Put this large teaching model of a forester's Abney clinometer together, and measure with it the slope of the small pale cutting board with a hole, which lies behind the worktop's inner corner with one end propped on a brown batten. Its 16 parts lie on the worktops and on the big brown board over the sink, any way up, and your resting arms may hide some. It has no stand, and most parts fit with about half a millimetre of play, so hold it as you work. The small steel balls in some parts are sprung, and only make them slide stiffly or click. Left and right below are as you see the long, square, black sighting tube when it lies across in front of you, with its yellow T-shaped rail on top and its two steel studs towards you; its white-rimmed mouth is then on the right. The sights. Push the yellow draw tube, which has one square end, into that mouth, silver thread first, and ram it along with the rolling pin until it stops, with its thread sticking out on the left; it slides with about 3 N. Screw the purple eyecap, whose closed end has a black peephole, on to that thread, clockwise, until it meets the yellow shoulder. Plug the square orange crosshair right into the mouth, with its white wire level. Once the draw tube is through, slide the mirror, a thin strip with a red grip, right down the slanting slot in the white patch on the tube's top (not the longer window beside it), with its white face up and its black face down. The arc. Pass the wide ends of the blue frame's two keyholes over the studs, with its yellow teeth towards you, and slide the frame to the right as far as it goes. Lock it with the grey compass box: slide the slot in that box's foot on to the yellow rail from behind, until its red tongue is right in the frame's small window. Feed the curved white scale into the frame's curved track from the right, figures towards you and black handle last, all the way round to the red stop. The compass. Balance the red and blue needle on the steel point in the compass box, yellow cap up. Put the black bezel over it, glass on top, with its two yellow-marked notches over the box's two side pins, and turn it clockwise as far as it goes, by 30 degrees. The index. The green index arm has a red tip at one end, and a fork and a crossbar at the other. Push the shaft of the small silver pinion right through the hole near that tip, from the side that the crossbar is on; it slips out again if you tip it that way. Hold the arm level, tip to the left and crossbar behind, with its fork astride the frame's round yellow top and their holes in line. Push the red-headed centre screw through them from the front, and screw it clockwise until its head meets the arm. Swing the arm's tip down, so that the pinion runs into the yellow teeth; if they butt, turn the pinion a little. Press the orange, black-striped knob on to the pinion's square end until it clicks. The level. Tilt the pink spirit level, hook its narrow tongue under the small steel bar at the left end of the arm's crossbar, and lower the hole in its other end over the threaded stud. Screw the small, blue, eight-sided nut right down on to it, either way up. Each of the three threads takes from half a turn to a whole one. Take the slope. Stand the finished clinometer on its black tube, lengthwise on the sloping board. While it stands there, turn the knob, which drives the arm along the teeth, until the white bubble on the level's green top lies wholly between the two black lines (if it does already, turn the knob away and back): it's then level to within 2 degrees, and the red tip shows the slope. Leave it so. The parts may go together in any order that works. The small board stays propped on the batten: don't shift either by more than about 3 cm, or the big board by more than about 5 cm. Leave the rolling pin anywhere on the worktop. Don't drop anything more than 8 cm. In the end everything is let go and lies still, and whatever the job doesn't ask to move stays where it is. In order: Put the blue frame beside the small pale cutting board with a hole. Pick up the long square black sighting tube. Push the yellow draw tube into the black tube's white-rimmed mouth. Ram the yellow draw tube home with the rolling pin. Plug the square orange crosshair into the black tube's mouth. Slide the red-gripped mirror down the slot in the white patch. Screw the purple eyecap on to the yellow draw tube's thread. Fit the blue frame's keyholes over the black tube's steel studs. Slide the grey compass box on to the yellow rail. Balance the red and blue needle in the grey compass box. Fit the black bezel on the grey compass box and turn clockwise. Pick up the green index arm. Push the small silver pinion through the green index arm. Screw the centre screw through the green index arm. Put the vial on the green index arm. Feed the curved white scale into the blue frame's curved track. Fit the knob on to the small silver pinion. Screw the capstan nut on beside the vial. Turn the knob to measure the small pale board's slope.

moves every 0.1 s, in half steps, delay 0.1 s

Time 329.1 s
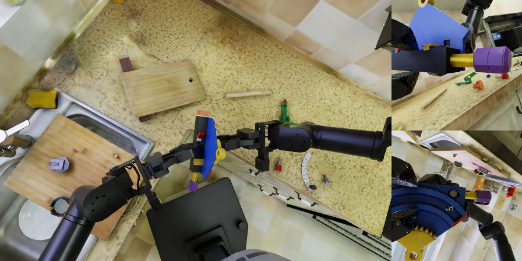C576 R530656269403488481518409464038e644600252 L524658270590506543481594528032e436623171

R499494519
R500494517 L502502497
R500494517 L502502497
R500494517 L502502497
R500494517 L502502497
R500494517 L502502497
R500494517 L502502497
R500494517 L502502497
R500494517 L502502497
R500494517 L502502497
R500494517 L502502497
R500494517 L502502497
R501494520 L502502497
R499492523 L502502497
R500492524 L502502497
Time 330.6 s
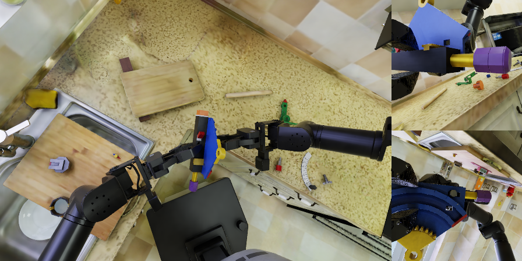C576 R530655269403488480518409464038e644600253 L524658270590506543481594528032e436623171

R501492527 L502502497
R500492529504504501490 L503502495
R500490532 L503502495
R501490530 L503502495
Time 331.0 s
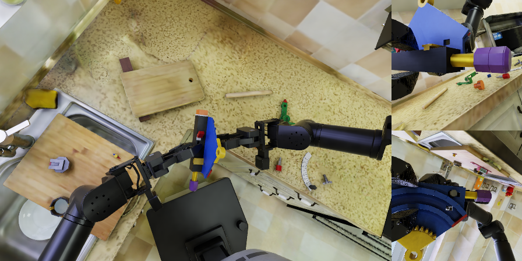C576 R529655270403488479519409464038e643600253 L524658271590506543480594528032e436623172

R501492530503506499490 L505504493
R502492533503506499490 L505504493
R501492530503506502490 L504504491
R501492530503506502490 L504504491
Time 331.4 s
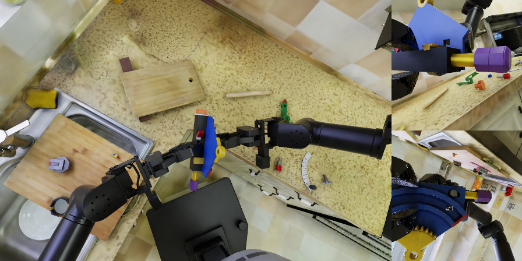C576 R529655270403489478519409464038e643599253 L524658271590506543481594528032e436623172

R502492528504506501490 L504504491
R502494528503508499490 L504506491
R502494528503508499490 L505506489
R502494528502508501490 L505506489
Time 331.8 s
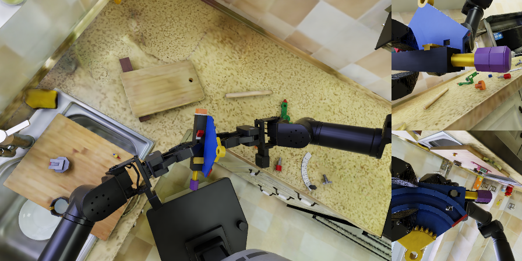C576 R529655270403488478519409464038e643599254 L524658271590506544481594528032e436623172

R502494528502506501490 L505506489
R502494528503506499490 L505506489
R502494528503508499490 L505506489
R503494527503508499490 L505506489
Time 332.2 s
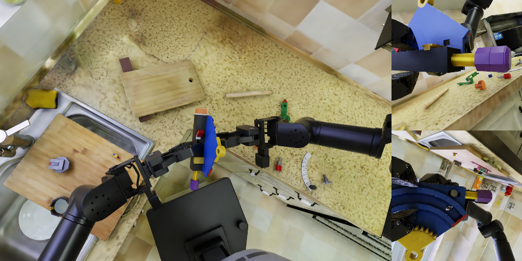C576 R529655271403488478519409464037e643599254 L524658271590506544480594528032e436623172

R503494527503508502490 L505506489
R503494527503506502490 L505504489
R502494526503506499490 L505506489
R502494526503506499490 L505506489
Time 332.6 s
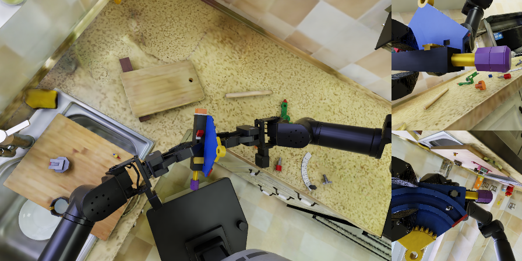C576 R529655271403488478519409464037e643599254 L524658271590506544481594528032e436623172

R502494526503506499490 L505506489
R502494526502506501490 L505506489
R502494526502506501490 L505506489
R502494526503508499490 L505506489
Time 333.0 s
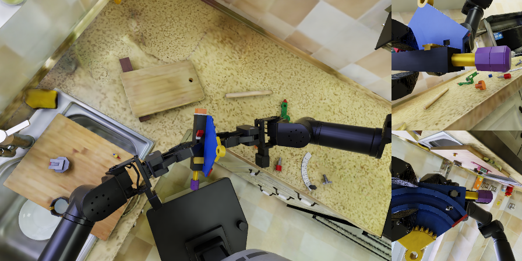C576 R529655271403488478519409464037e643599254 L524658271590506544480594528032e436623172

R502494526503508499490 L505506489
R502494526502506501490 L505506489
R502494526503506502490 L505504489
R502494526504506501490 L505506489
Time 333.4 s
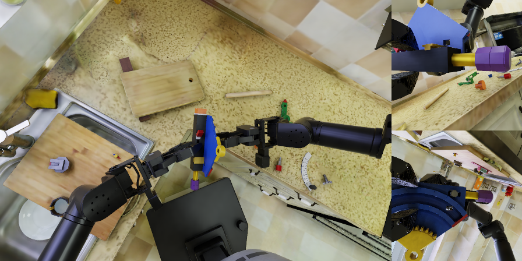C576 R529655271403488478519409464037e643599254 L524658271590506544480594528032e436623172

R502494526503506499490 L505506489
R503494524503506499490 L505506489
R503494524503506499490 L505506489
R503494524502506501490 L505506489
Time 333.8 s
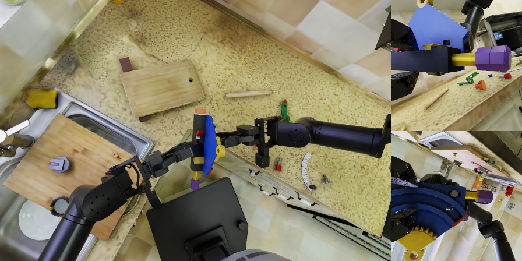C576 R529655271403488478519409464037e643599254 L524658271590506544481594528032e436623172

R503494524502506501490 L505506489
R501494527502506501490 L505506489
R500492529 L505506489
R500492532503504499490 L505506489
R499490533 L505506489
R498490535 L505506489
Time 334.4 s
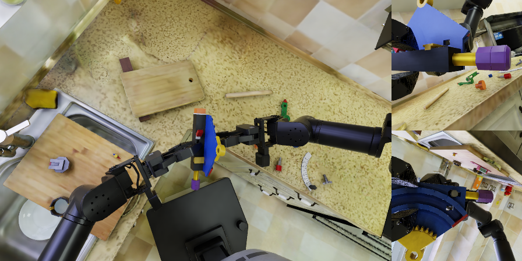C576 R529655271403489477519408465037e642599254 L524658271590506544480594528032e436623172

R499490533 L506506487
R500490532502506501490 L506506487
R499492519 L506502492
R499492519 L506502492
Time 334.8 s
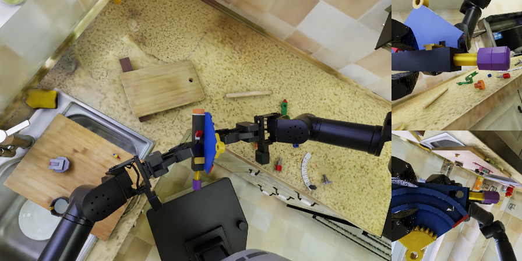C576 R529654273403489478519409464038e641599255 L524658271590506543480594528032e436623172

R499492519 L506502492
R499492519 L506502492
R499492519 L506502492
R499492519 L506502492
R499492519 L506502492
R499492519 L506502492
R499492519 L506502492
R499492519 L506502492
R499492519 L506502492
R499492519 L506502492
R499496509502502501490 L506502492
R499498502 L506502492
R501498503500500500514 L506502492
R499498504500500500514 L506502492
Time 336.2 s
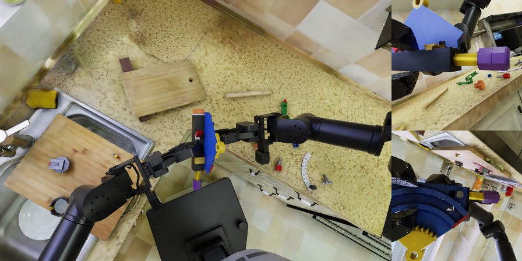C576 R529654273403489477519408464038e641599255 L524658271590506543481594528032e436623172

R498498506500502500512 L505502493
R497498501502500501506
R497496501
hold
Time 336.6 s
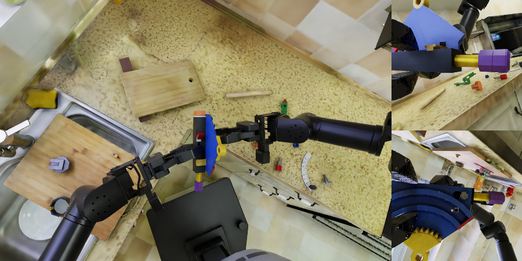C576 R529654274403489478519409464050e641599255 L525658269591506542481594527032e436623171

hold
hold
R506500502
R517500504
R523502506
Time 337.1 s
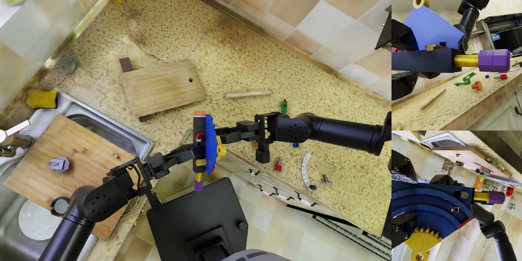C576 R529654274403488478519409464051e641599255 L525658269591506542481594527032e436623171

R519506504 L496500502
R519510504499502497508 L497498505
R520510502498500499508 L497498505
R523510501498500499506 L497498505
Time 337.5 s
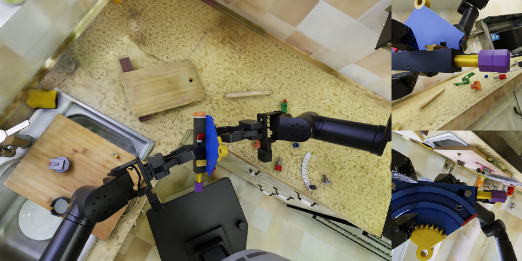C576 R532653275403488478520409463054e642598254 L525659269591506542481594527032e436623171

R520512502 L497498505
R522512500 L498498503
R519512501
R519512501
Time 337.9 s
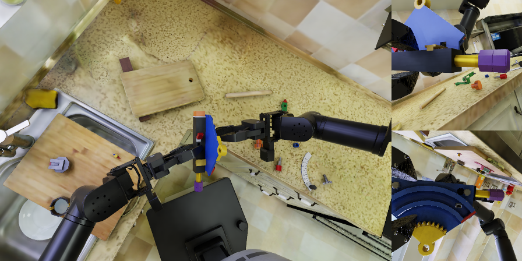C576 R534653276403487478520409463058e643598254 L525659269590506542481594527032e436623171

R517510500
R517510500
R516510501
R516510501
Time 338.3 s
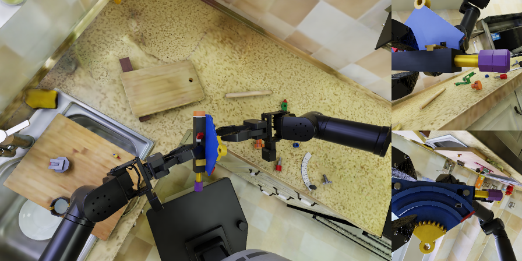C576 R536653276403487478520409464058e644598253 L525659269590506542481594527032e436623171

R516510501
R516510501
R516510501
R516510501
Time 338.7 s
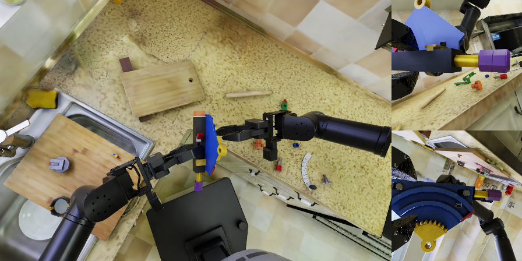C576 R537654276403487478520409464058e644598253 L525659269590506542481594527032e436623171

R516510501
R514510500
R514508500
R514508500
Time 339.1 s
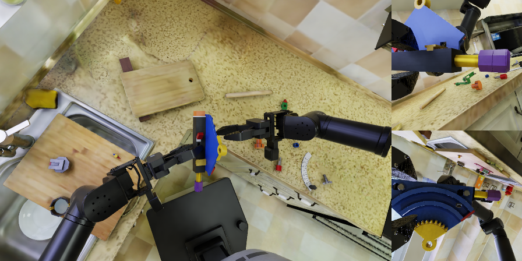C576 R539654277403487478520409464058e644598253 L525659269590506542481594527032e436623171

R512508501
R508510498
R508508498
R508508498
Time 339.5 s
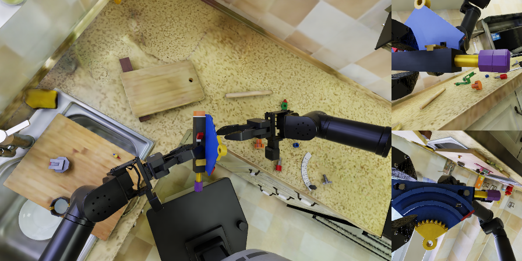C576 R539654277403487478520409464058e645598253 L525659269590506542481594527032e436623171

R506506499
R503504499
hold
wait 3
R509502504494502491471 L498506499500504510490
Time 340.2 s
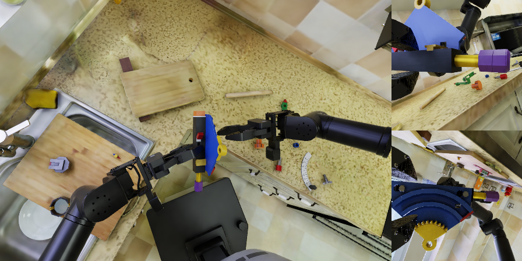C576 R540655277403488478519409464058e645597253 L525659269590506542481594527032e436623172

R518506510489502480471 L498512499501506520490
R522500518487504476477 L498516499501508527490
R522496518488504475492 L499520494501508530490
R515496513493504483500 L498514496501506520490
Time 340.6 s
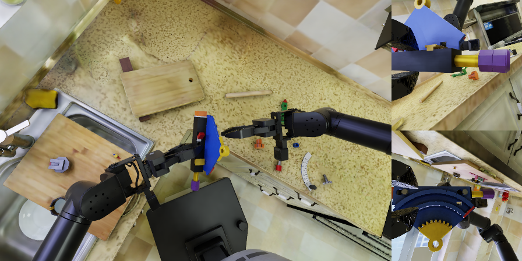C576 R544657278402501480505404472031e648594251 L525661270590519539469590529032e435621174

R514494512493504483500 L499514497502506521490
R519500508487502476500 L501524498503506531490
R524496511487502474500 L507522500505508535490
R522496510488502472500 L511516502506510533490
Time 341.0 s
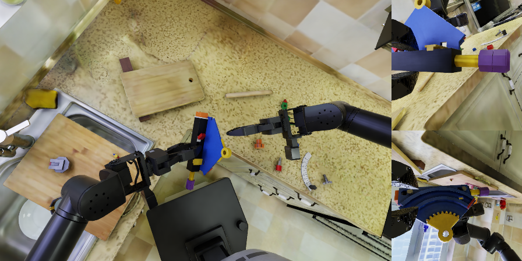C576 R549658279403517481487403482030e651588250 L524665270586538536451581533032e434617177

R522498508488502475500 L513516506506510531490
R518498505489502478500 L512516508505510528490
R512498504494502484500 L511510505505506521490
R509498504495500487500 L509510504505506518490
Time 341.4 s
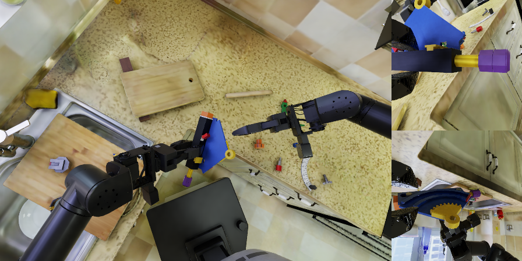C576 R553658280407531480470405489030e652585249 L526668272579552533439569539032e436615183

R510502500493498485500 L509512504504506519490
R509504501495498487500 L510512507504506519490
R506502502495500489500 L508508506504504515490
R504502501497500491500 L508510503504504512490
